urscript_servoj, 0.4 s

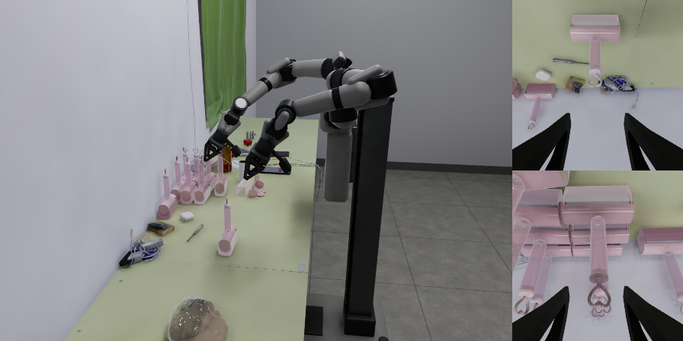R joints -84 31 -90 -90 -48 -14 -46, 519 -44 195, 52 0 -85, 0 100 0, 50. L joints -83 114 -84 -131 -86 -42 -8, 278 360 283, 50 1 -87, -1 100 0, 49. Camera 28 1791 825, 14 -93 -34, -99 -15 0
servoj([-1.4739, 0.5366, -1.5679, -1.5719, -0.8437, -0.2425, -0.8107]) # right
rq_move(113) # right
servoj([-1.4567, 1.9963, -1.4719, -2.2879, -1.4945, -0.7309, -0.1466]) # left
rq_move(116) # left

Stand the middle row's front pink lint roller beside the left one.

servoj([-1.3539, 0.4297, -1.5481, -1.3883, -0.9310, -0.2635, -0.7449]) # right
rq_move(115) # right
rq_move(113) # left
